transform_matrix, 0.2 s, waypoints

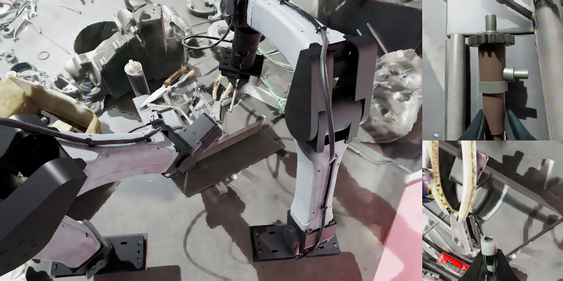R 402 -122 202, 0 0 -100, -29 -96 0, 8. L 267 69 121, 55 23 -80, 36 -93 -2, 17. Camera -8 -5 728, 42 -6 -91, -7 -100 3
right matrix: 0.956 -0.293 -0.002 0.402 -0.293 -0.956 0.000 -0.122 -0.002 0.000 -1.000 0.202; gripper: 0.008
left matrix: 0.754 0.361 0.548 0.267 0.277 -0.932 0.233 0.069 0.595 -0.024 -0.803 0.121; gripper: 0.017

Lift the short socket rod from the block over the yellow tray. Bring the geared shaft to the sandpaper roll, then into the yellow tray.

right gripper: 0.000
left matrix: 0.765 0.345 0.544 0.270 0.263 -0.938 0.225 0.069 0.588 -0.028 -0.809 0.156; gripper: 0.000
